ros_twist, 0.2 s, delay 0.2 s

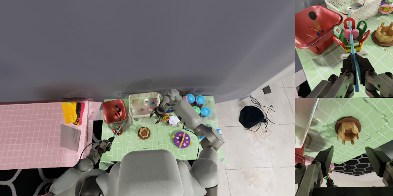R 389 -43 170, -34 42 -84, -79 -62 1, 60. L 278 256 152, 65 -46 -61, -57 -82 0, 4. Camera 69 -4 1486, 36 0 -93, -4 -100 -1

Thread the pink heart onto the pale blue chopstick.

right_twist: {linear: {x: 0.000, y: 0.000, z: 0.000}, angular: {x: 0.00, y: 0.00, z: 0.00}}
right_gripper: {position: 0.060}
left_twist: {linear: {x: -0.013, y: 0.137, z: 0.001}, angular: {x: 0.01, y: 0.00, z: 0.23}}
left_gripper: {position: 0.000}
